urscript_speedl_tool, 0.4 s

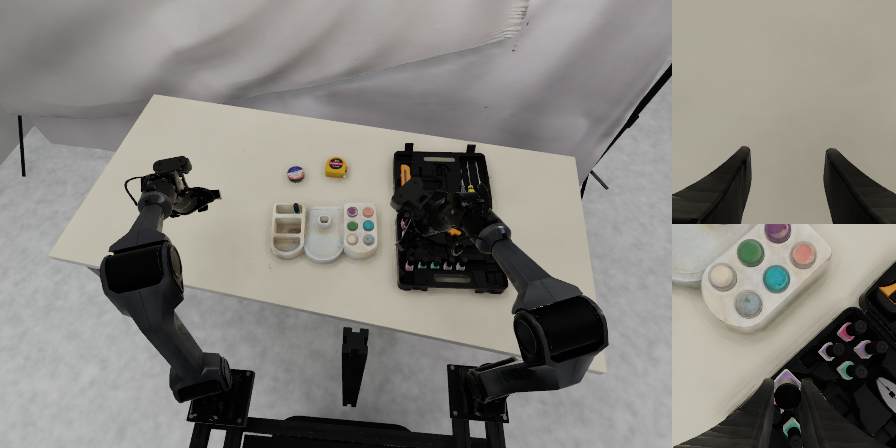R 159 792 463, -28 90 35, 72 -5 69, 14. L -372 826 546, -9 93 36, 97 0 25, 39. Camera 962, -1 86 51, 100 2 0

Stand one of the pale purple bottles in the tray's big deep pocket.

speedl(in_tool([0.101, -0.079, 0.069, 0.02, 0.02, 0.04]), a=5) # right
rq_move(255) # right
speedl(in_tool([0.000, 0.000, 0.000, 0.00, 0.00, 0.00]), a=5) # left
rq_move(153) # left
